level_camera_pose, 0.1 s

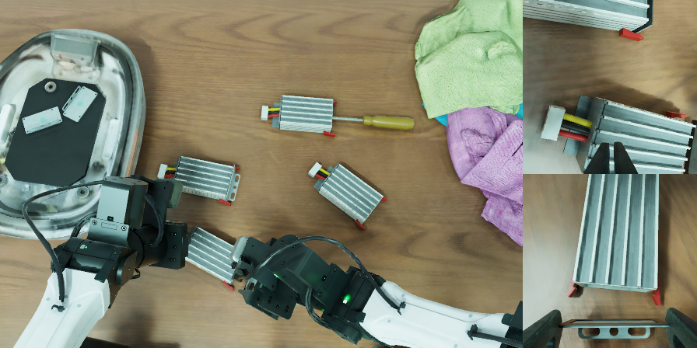R -8 865 129, -61 75 26, 39 0 92, 64. L -121 839 184, 42 85 31, 91 -38 -16, 4. Camera 906, 1 94 33, 100 -1 0
R498716282439575526539500592064 L470710296542585531591462484004

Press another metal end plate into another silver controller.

R498716282439575526539500592050 L469710296540586531591462485003
